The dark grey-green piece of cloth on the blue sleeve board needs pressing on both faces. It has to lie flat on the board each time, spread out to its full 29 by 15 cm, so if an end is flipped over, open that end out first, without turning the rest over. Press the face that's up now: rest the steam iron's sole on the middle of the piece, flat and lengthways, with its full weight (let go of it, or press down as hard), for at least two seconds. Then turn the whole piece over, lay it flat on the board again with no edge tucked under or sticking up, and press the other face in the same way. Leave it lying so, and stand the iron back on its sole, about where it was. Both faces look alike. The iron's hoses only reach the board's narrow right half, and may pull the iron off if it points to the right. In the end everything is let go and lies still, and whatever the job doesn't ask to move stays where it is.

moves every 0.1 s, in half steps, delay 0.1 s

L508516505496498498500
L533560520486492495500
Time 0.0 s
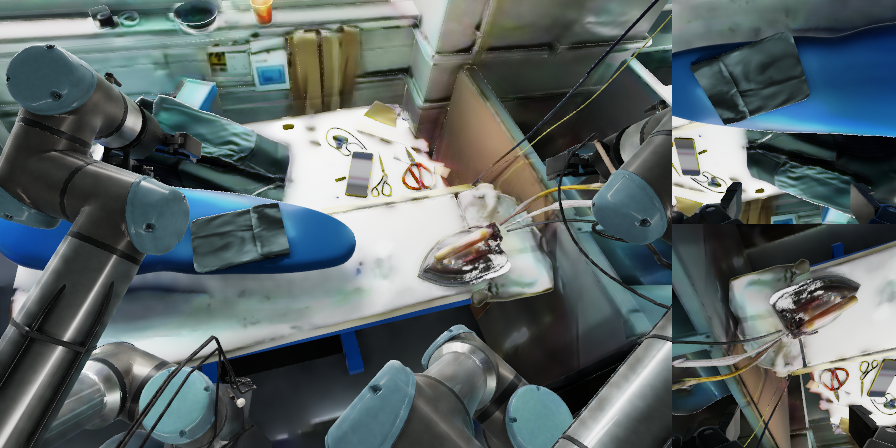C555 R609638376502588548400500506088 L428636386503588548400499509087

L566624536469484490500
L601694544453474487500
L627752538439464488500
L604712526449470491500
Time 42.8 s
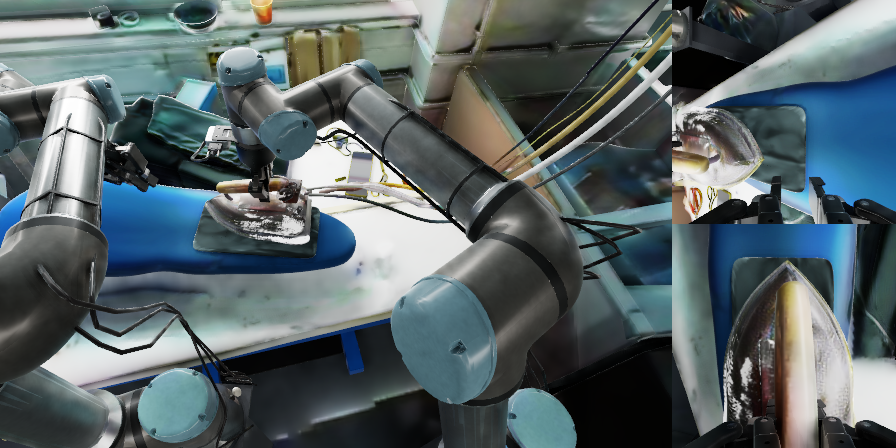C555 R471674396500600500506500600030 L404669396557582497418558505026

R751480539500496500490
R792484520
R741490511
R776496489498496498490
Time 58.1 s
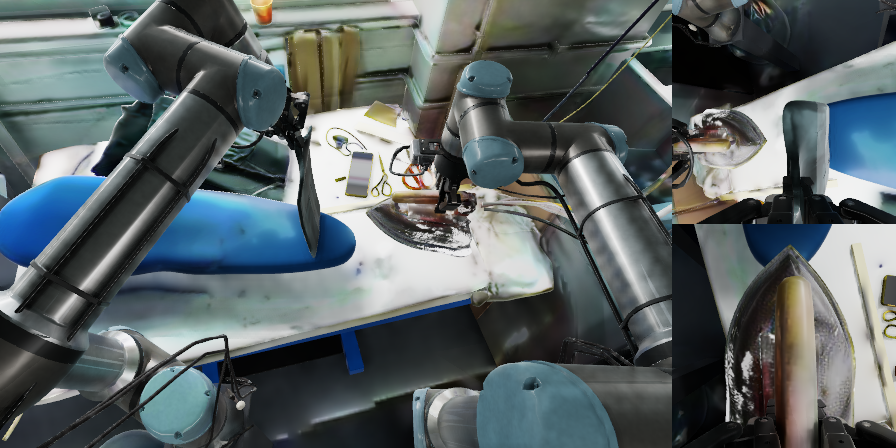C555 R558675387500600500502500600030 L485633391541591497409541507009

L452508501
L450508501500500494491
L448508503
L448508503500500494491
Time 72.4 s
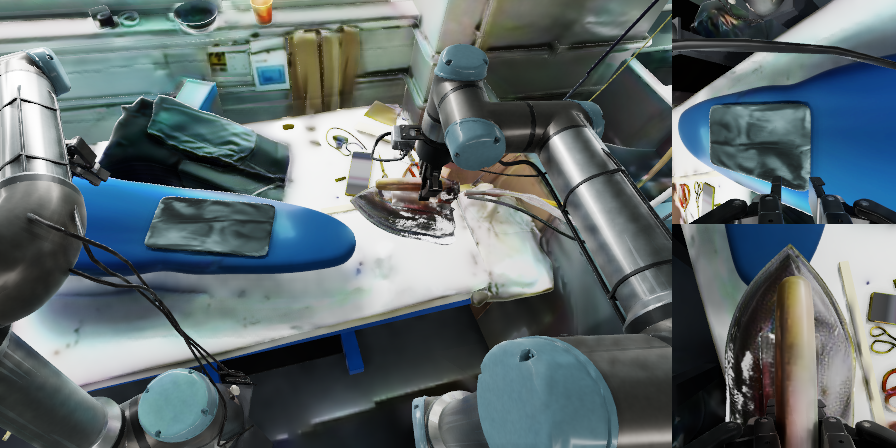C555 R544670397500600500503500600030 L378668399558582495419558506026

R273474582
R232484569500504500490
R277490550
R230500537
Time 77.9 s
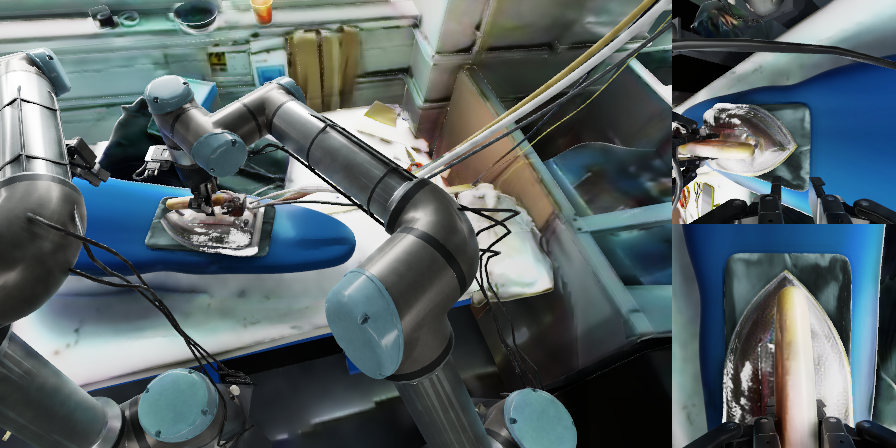C555 R433688394500600500507500600030 L378668399558582495419558506026

R504510498
R504510498
R504510498
R504510498
R504510498
R504508498
R504510498
R504508498
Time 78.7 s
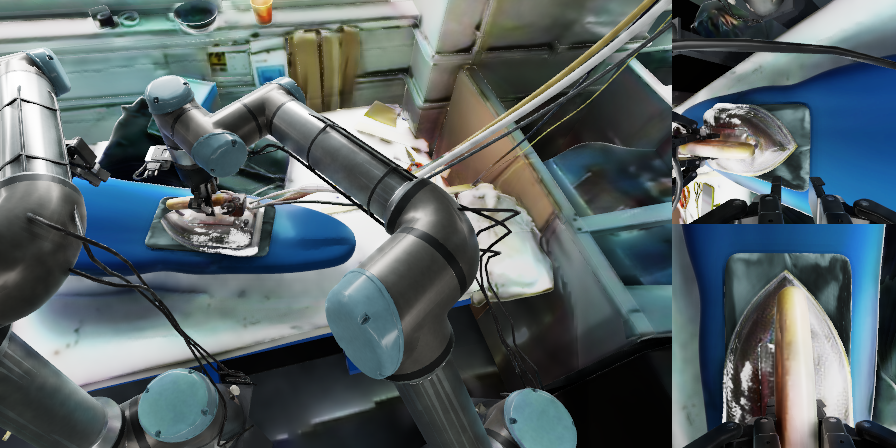C555 R433688394500600500507500600030 L378668399558582495419558506026

R504510498
R504510498
R504510498
R504510498
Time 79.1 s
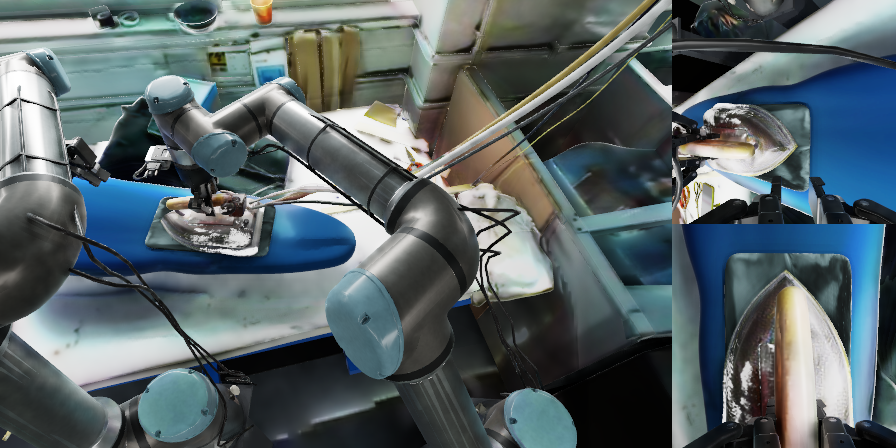C555 R433688394500600500507500600030 L378668399558582495419558506026

R504510498
R504510498
R504510498
R504508498
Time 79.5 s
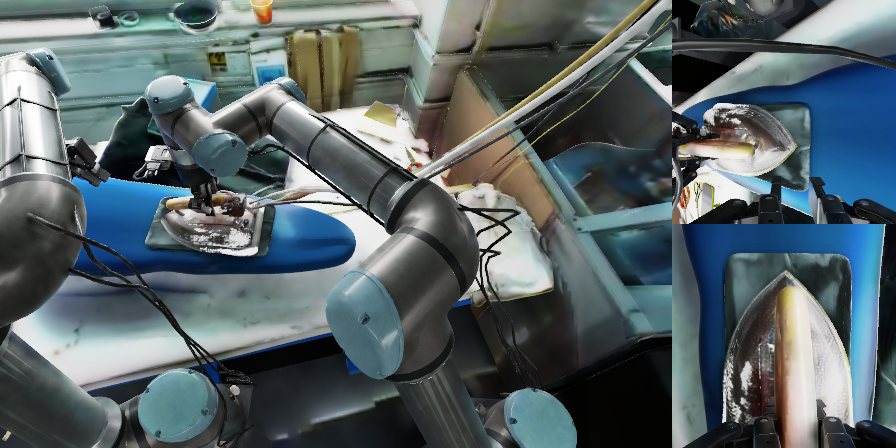C555 R433688394500600500507500600030 L378668399558582495419558506026

R504508498
R504510498
R504510498
R504510498
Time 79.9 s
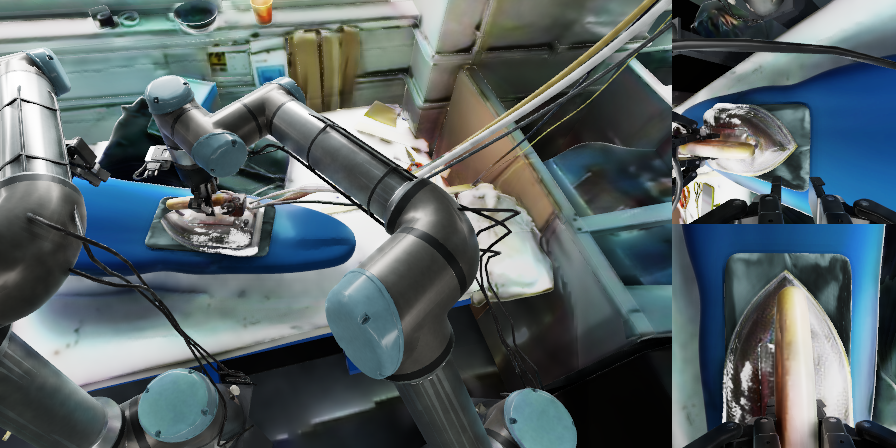C555 R433688394500600500507500600030 L378668399558582495419558506026

R504510498
R504510498
R504508498
R504510498
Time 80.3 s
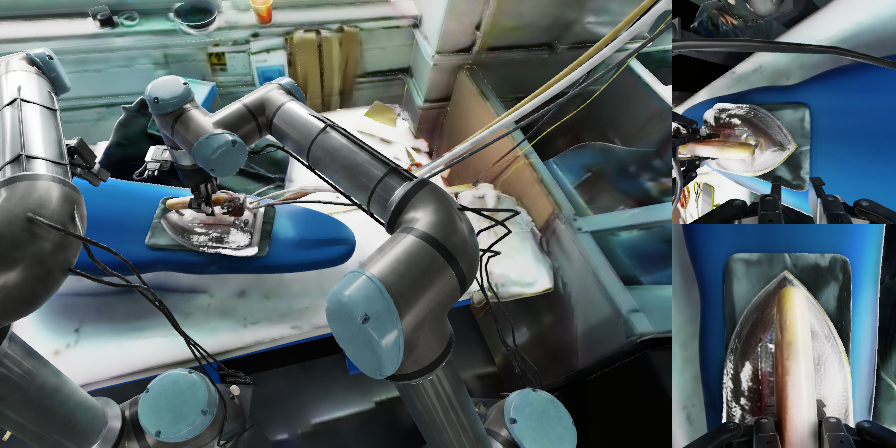C555 R433688394500600500507500600030 L378668399558582495419558506026

R504510498
R504510498
R504510498
R504510498
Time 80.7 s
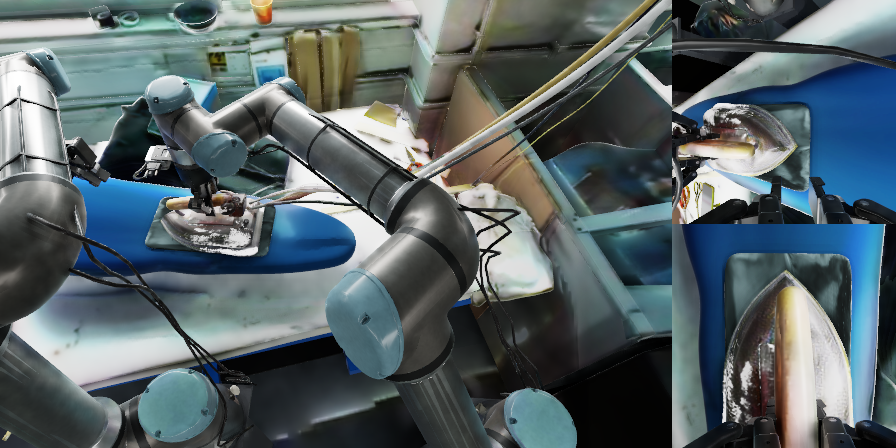C555 R433688394500600500507500600030 L378668399558582495419558506026

R504482498
R504454498
R504426498
R502402500
R502418500
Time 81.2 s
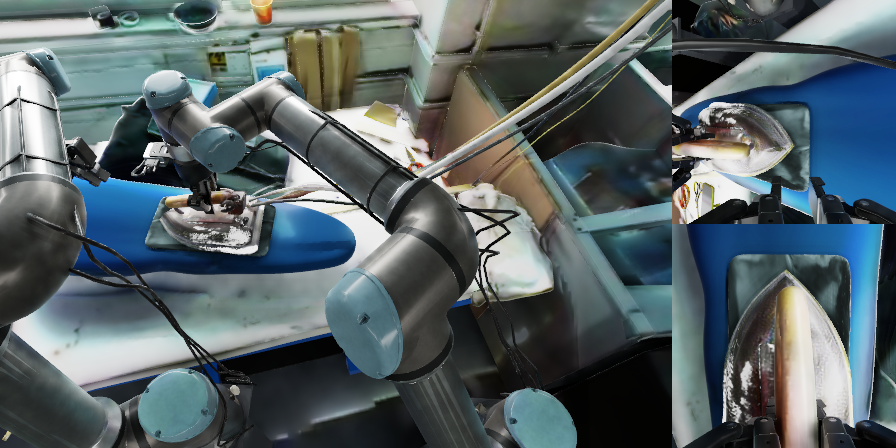C555 R433682394501600499507500600030 L378668399558582495419558506026

R502442500
R502466500
R502484500
R502492500
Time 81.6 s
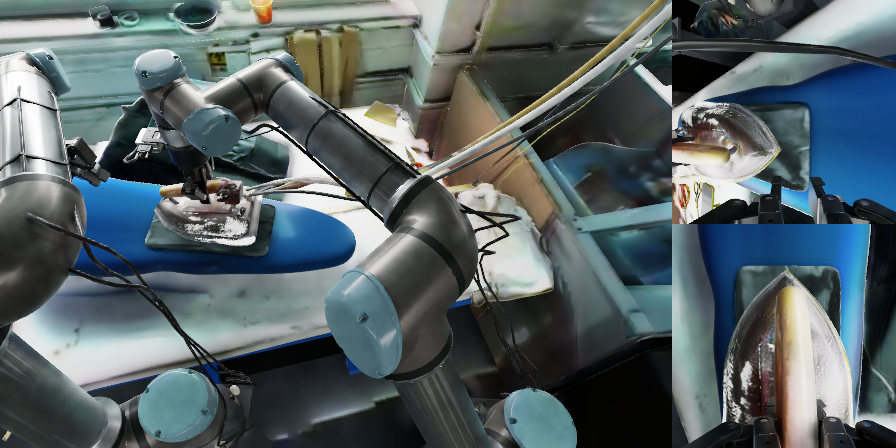C555 R433676394501600499507500600030 L378668399558582495419558506026

hold
hold
hold
hold
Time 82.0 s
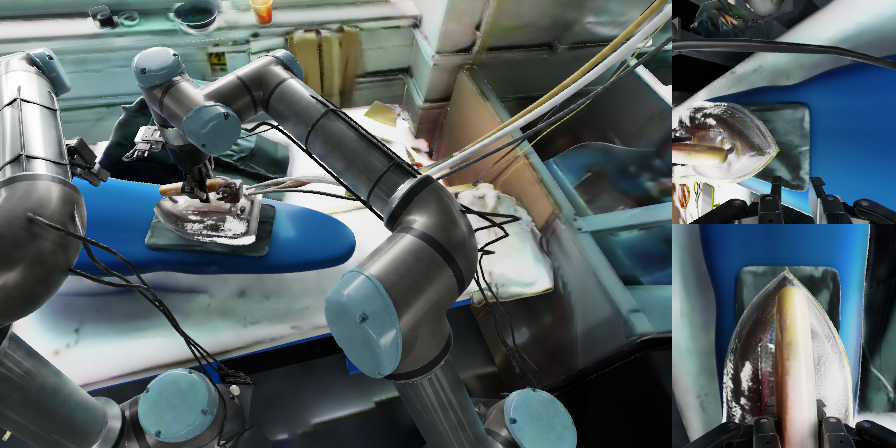C555 R433675394501600499507501600030 L378668399558582495419558506026

hold
R508500505
R527498520
R559496540500496500490
R598492566500492502490
R642488588500488502490
R685488603500484502490
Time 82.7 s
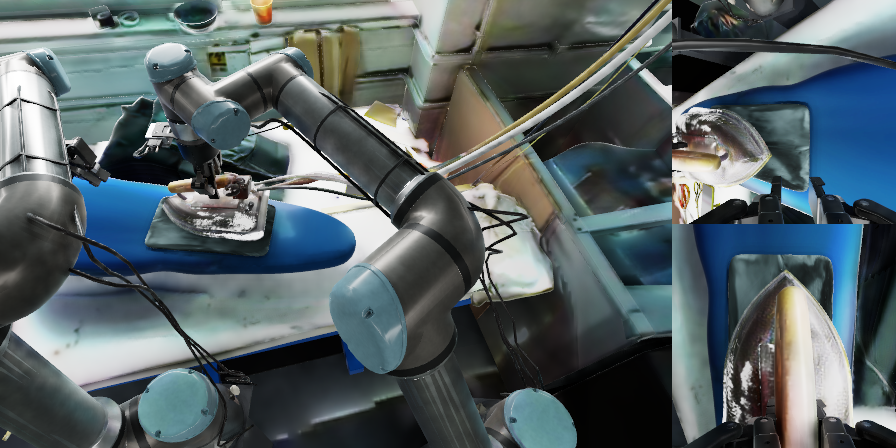C555 R441675399501600499505501600030 L378668399558582495419558506026

R727488610500482502490
R686490585502484500490
R713492581502482500490
R741496573502480500490
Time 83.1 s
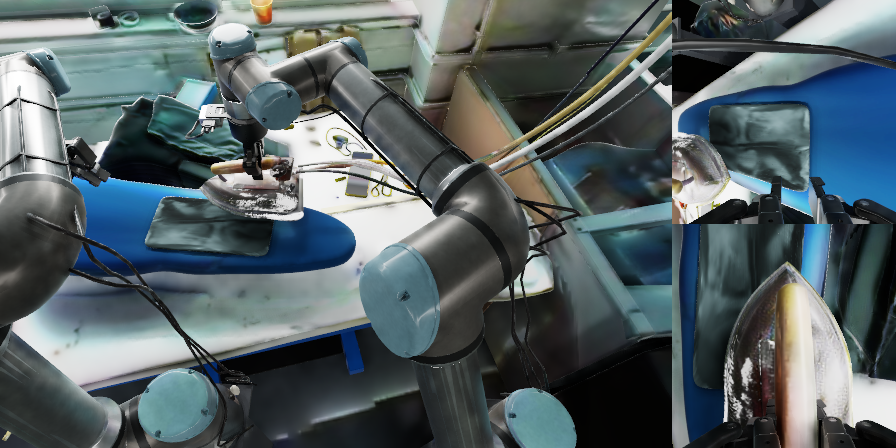C555 R465674412500600499498501600030 L378668399558582495419558506026

R698498556500484500490
R734502552500482500490
R761506536500480500490
R712506525500484500490
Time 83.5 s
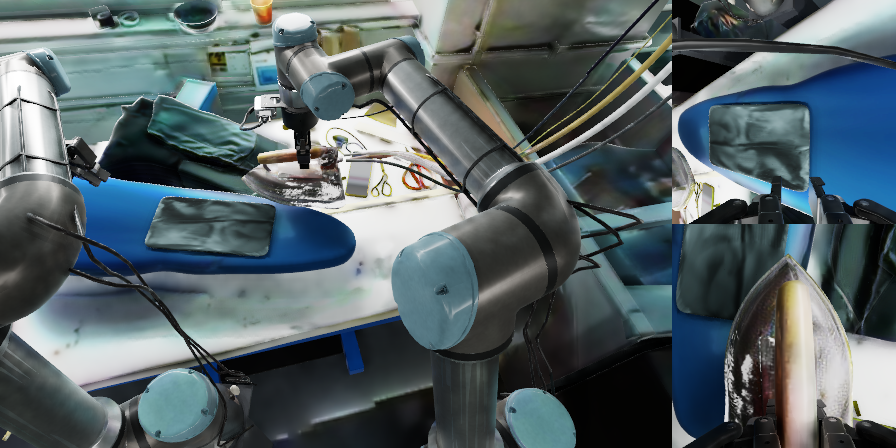C555 R492674419501600499490501600030 L378668399558582495419558506026

R743512511500480500490
R762518492500478500490
R710516487500482500490
R733524470500480500490
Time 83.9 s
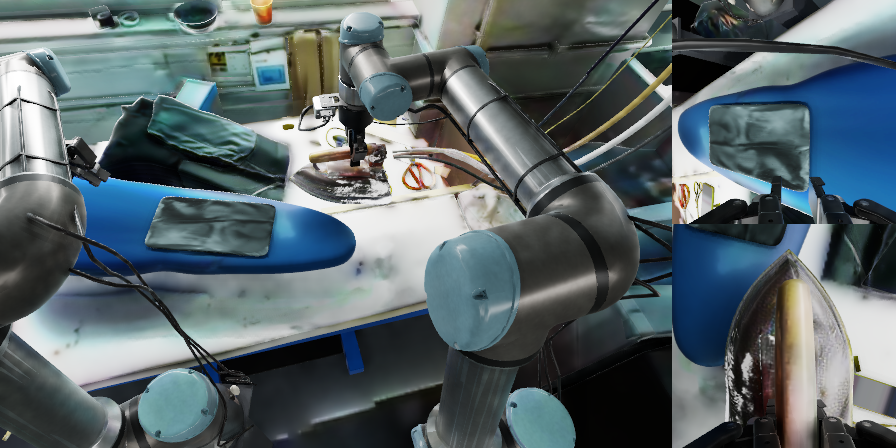C555 R521676420501600499482501598030 L378668399558582495419558506026

R739532449500478502490
R754540428500476502490
R700534436500480502490
R696540422502480500490
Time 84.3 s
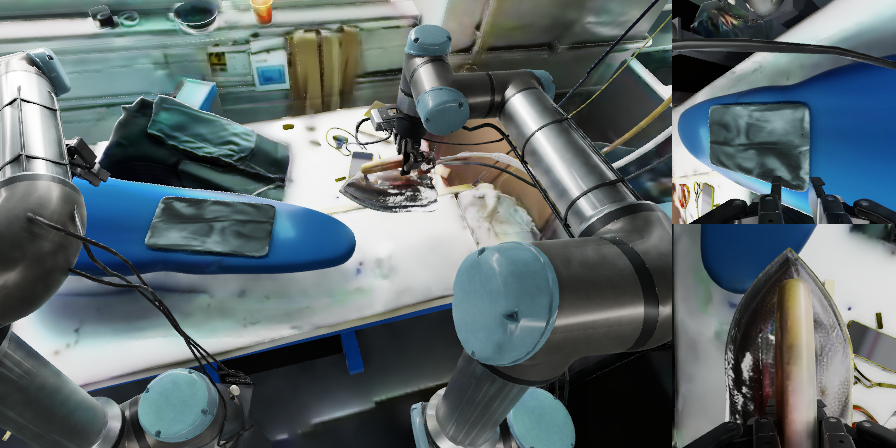C555 R550679415500600499473501596030 L378668399558582495419558506026

R683544411502480500490
R680550399502478500490
R672554391500478500490
R650554393500480500490
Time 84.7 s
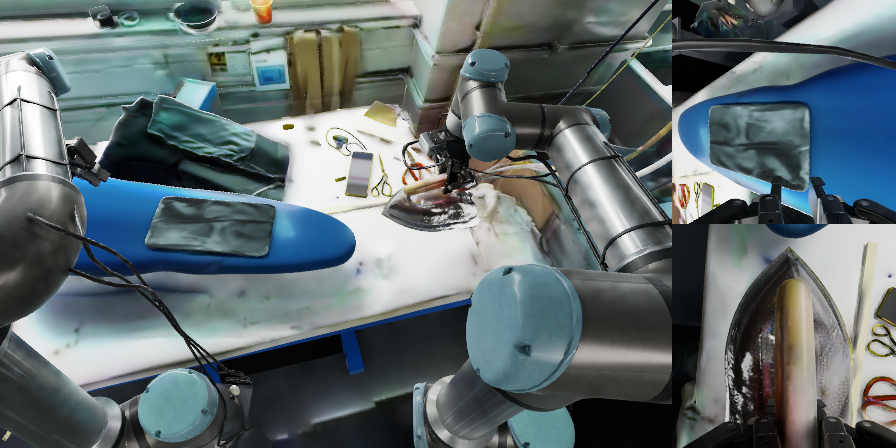C555 R571685404500600499465501594030 L378668399558582495419558506026

R624550400500482500490
R595542416500486500490
R568532438500490500490
R542520459
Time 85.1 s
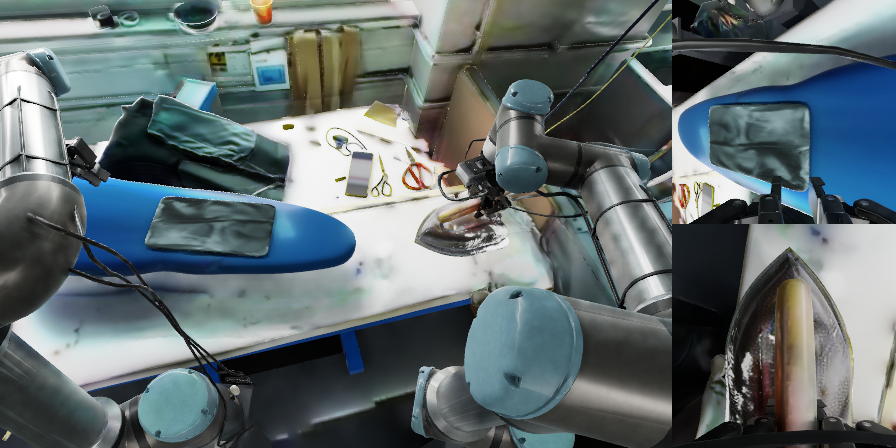C555 R586690393500600499459501591030 L378668399558582495419558506026

R525512476
R513506487
R506502494
R504500498
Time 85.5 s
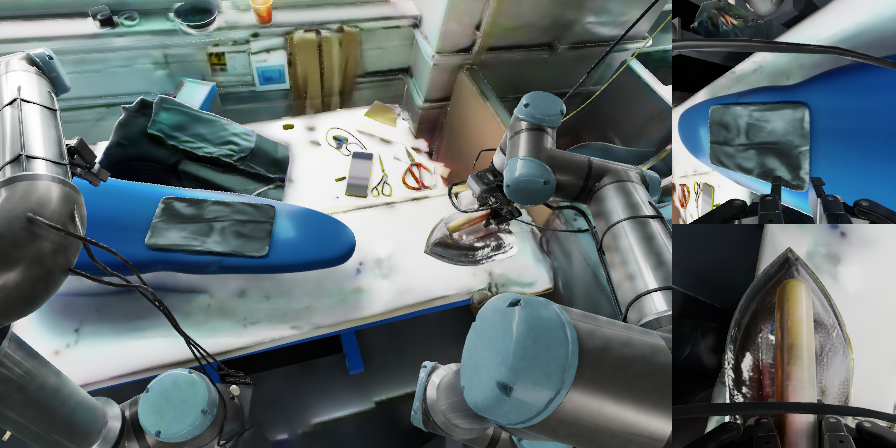C555 R589692390500600499457501590030 L378668399558582495419558506026

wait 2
R502512500
R500524500
R500536500
R500544500
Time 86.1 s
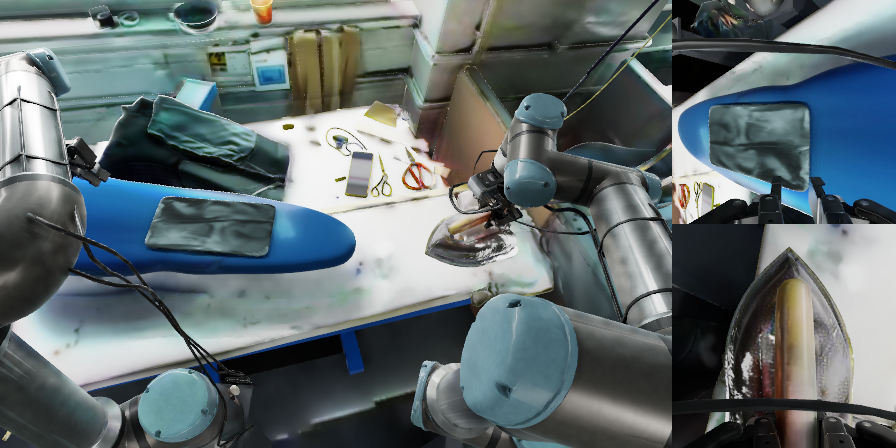C555 R589693390500600499457501590030 L378668399558582495419558506026

R500550500
R500552500
R500542500
R498542500
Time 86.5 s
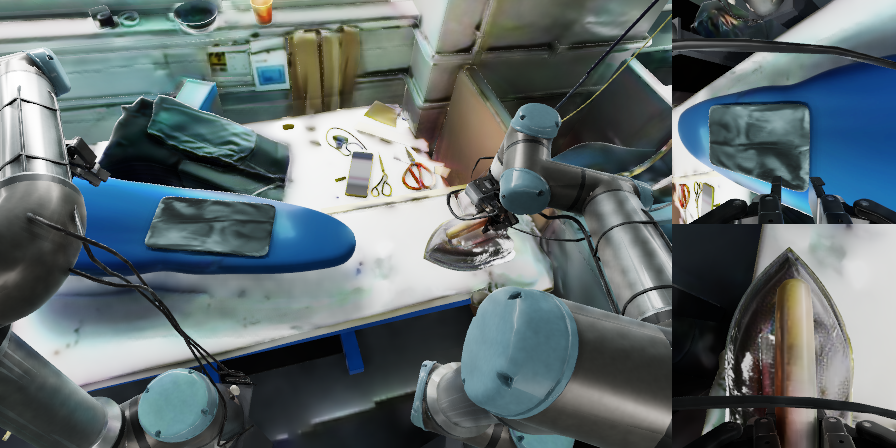C555 R589699390500600499457501590030 L378668399558582495419558506026

R498542500
R498546500
R498548500
R498550500
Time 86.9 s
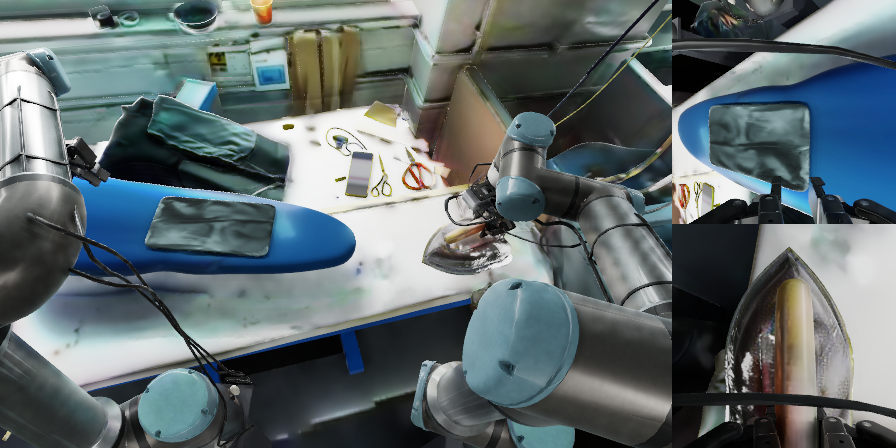C555 R589704390500600499457501590030 L378668399558582495419558506026

R498548500
R498540500
R498538500
R498536500
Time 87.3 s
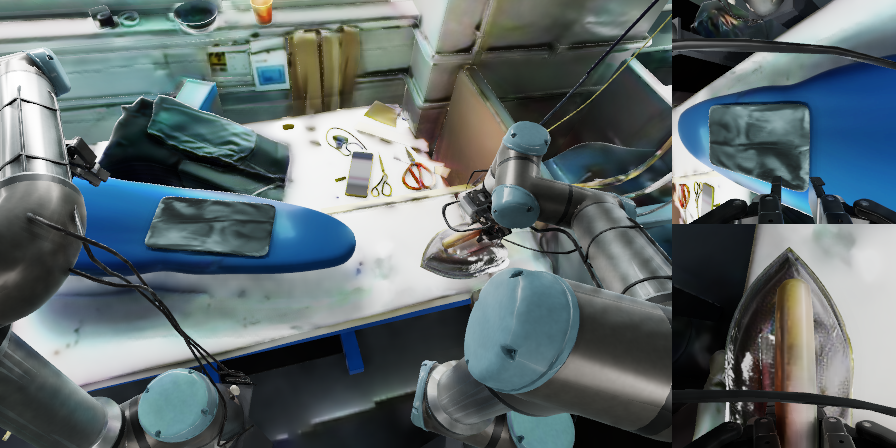C555 R589709390500600499457501590030 L378668399558582495419558506026

R498536498
R498534498
R498532498
R498530500
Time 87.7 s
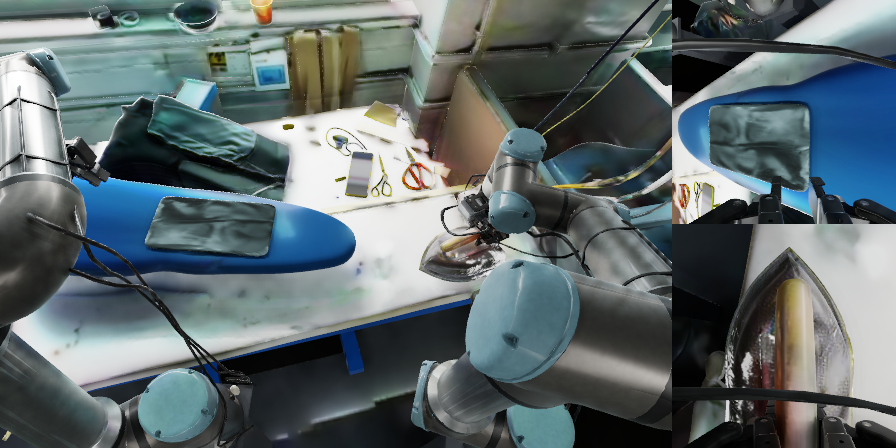C555 R589713390500600499457501590030 L378668399558582495419558506026

R498526500
R500524500
R498522500
R498520498
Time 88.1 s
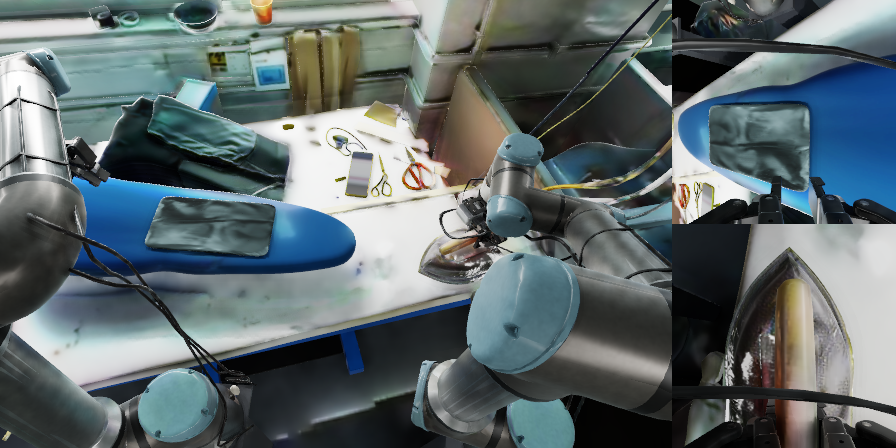C555 R589715390500600499457501590030 L378668399558582495419558506026

R498520498
R498518498
R498516500
R498516500
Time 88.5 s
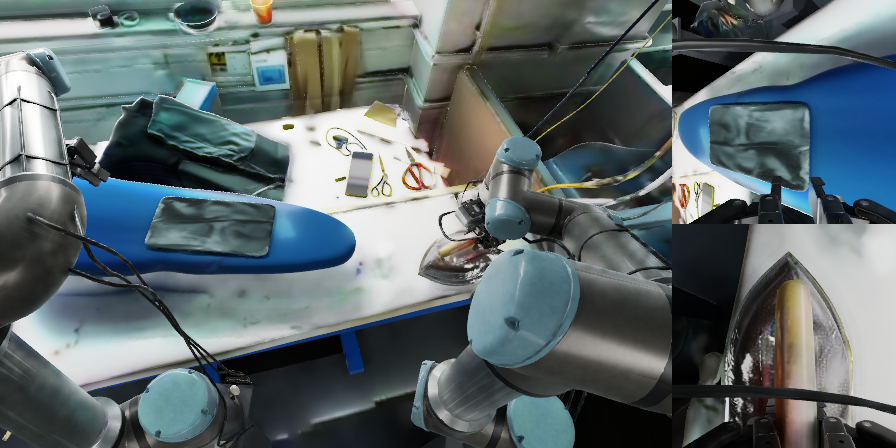C555 R589717390500600499457501590030 L378668399558582495419558506026

R498514500
R498514498
R498512498
R498510498
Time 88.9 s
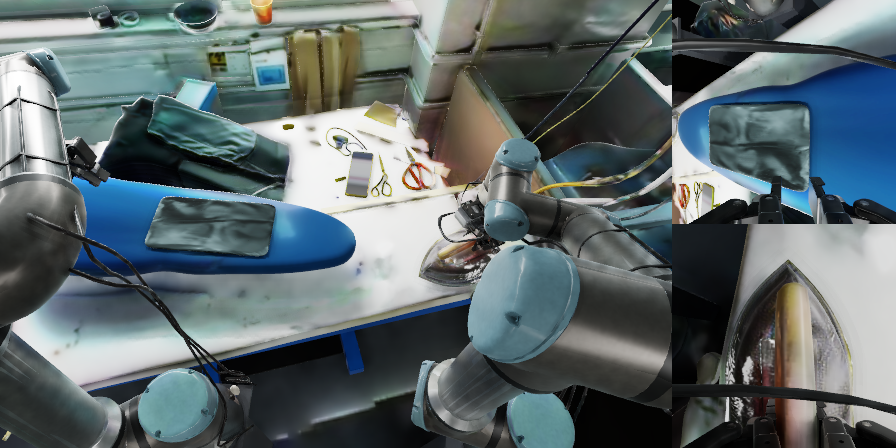C555 R589718390500600500457501590030 L378668399558582495419558506026

R498510498
R498510500
R498512500
R498512500
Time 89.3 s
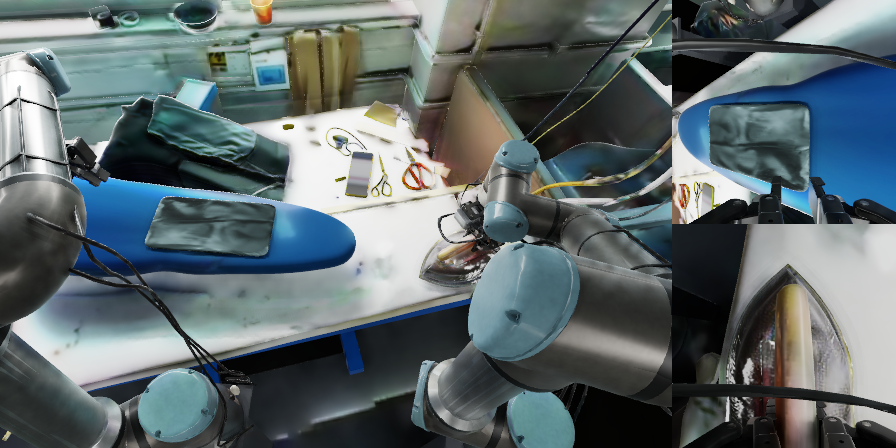C555 R589719390500600500457501590030 L378668399558582495419558506026

R498510498
R498510498
R498510498
R498512498
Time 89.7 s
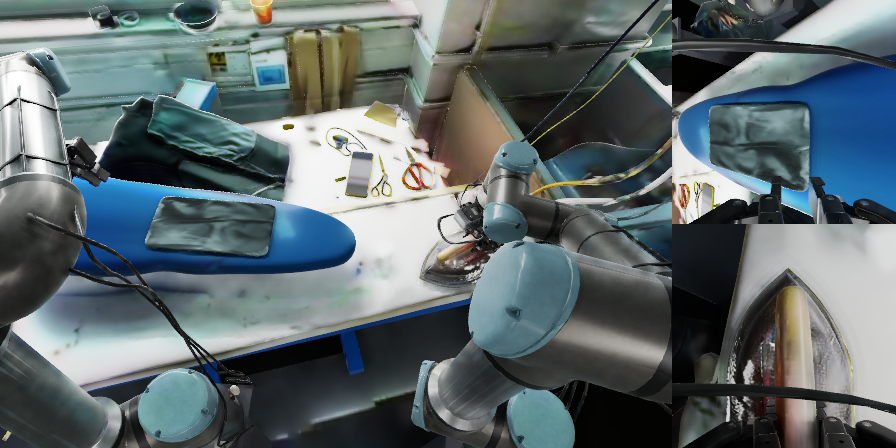C555 R589720390500600500457501590030 L378668399558582495419558506026

R498510498
R498508498
R498506500
R498506498
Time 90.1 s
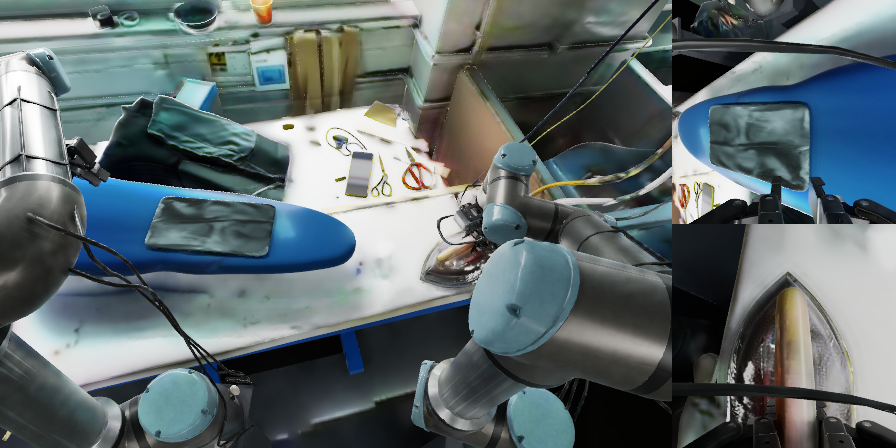C555 R589721390500600500457500590030 L378668399558582495419558506026

R498506498
R498504498
R498504498
R498504498
R498504498
R498504498500500500524
R498504498500500500524
R498504498500500500524
R498504498500500500524
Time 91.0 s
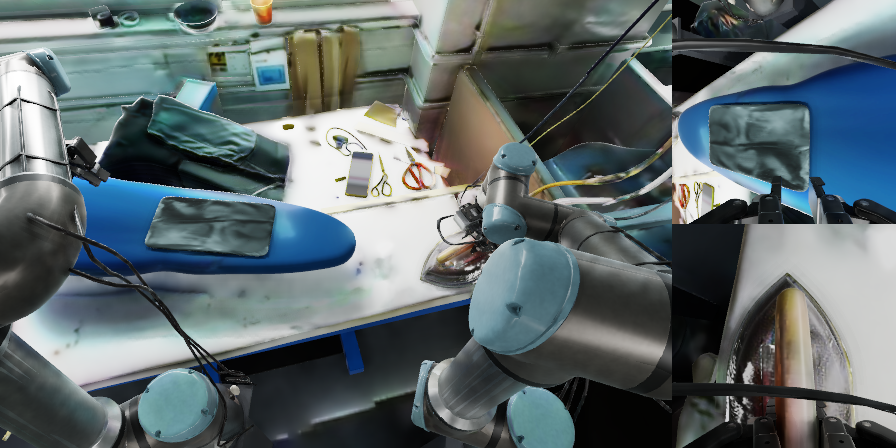C555 R589721390500600500457500590032 L378668399558582495419558506026

R498502498498500500522
R498502498498500500506
hold
hold
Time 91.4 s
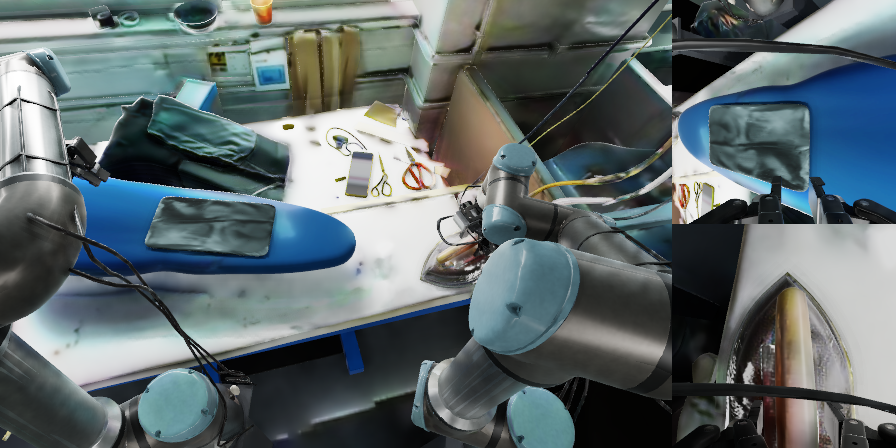C555 R589721390501600500457501590054 L378668399558582495419558506026

hold
hold
hold
hold
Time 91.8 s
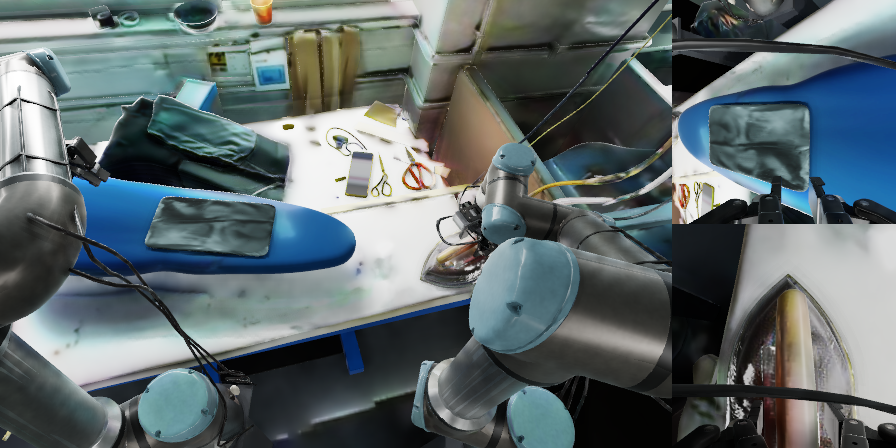C555 R589721390500600499457501590054 L378668399558582495419558506026

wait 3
R500460500
R500422500
R500386500
R500360500
R500348498
R500342498
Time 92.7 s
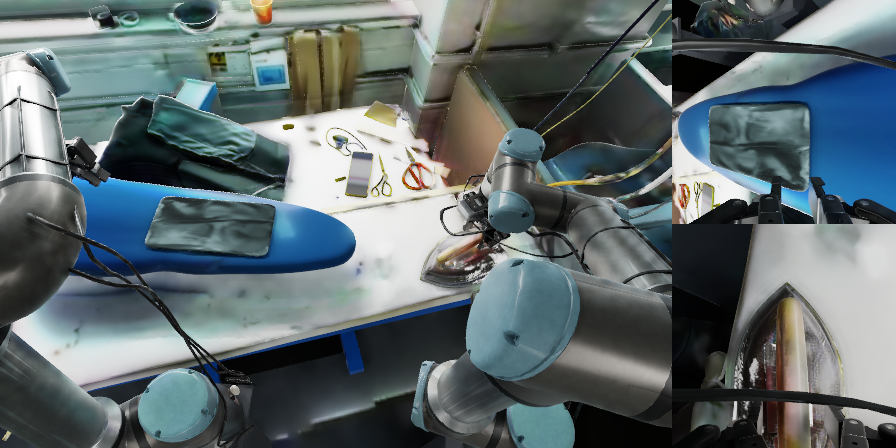C555 R589708390500600499457501590054 L378668399558582495419558506026

R498378498
R498414498
R498450498
R500474498
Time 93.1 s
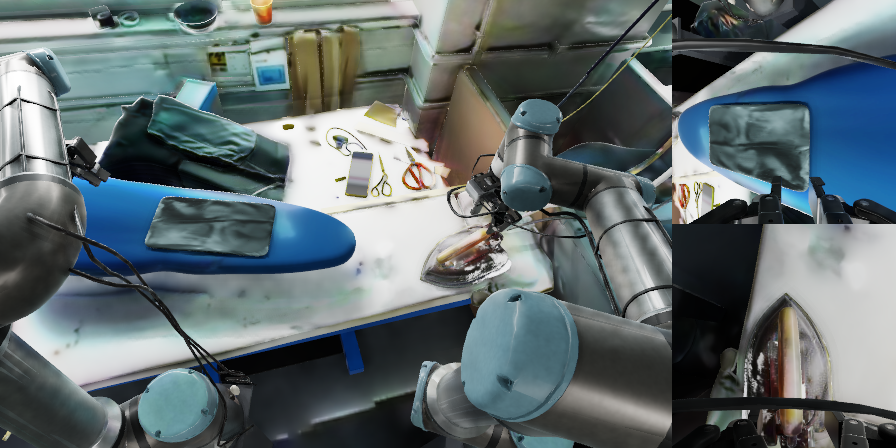C555 R589694390500600499457501590054 L378668399558582495419558506026

R500488498
R500494498
hold
hold
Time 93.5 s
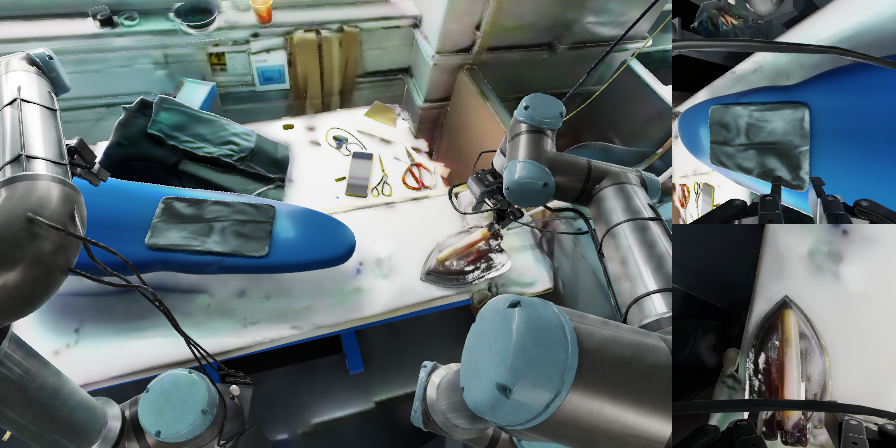C555 R589692390500600499457501590054 L378668399558582495419558506026

hold
hold
hold
hold
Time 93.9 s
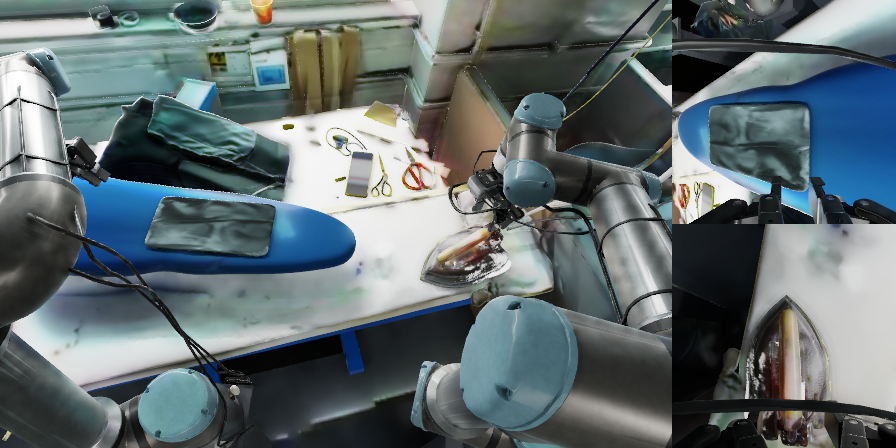C555 R589692390500600499457501590054 L378668399558582495419558506026

hold
hold
hold
hold
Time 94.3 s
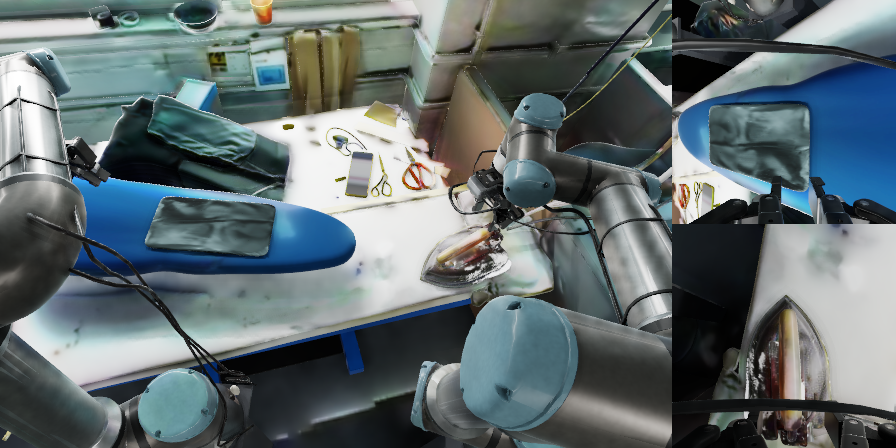C555 R589692390501600499457501590054 L378668399558582495419558506026

hold
hold
hold
hold
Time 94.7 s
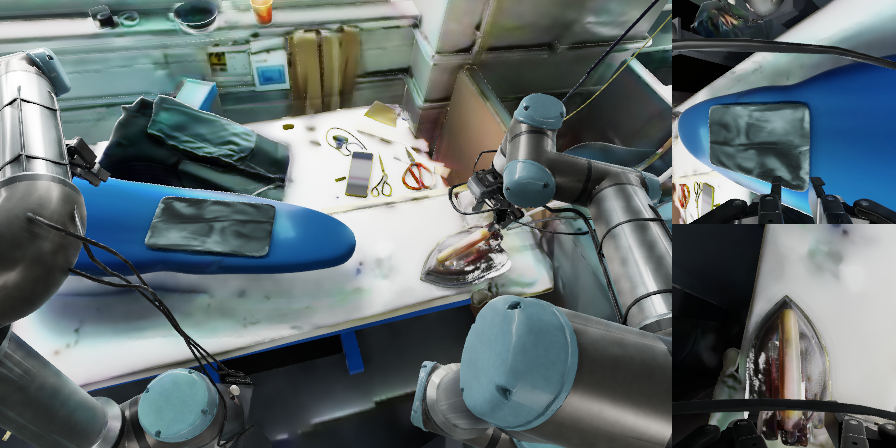C555 R589692390500600499457501590054 L378668399558582495419558506026

done
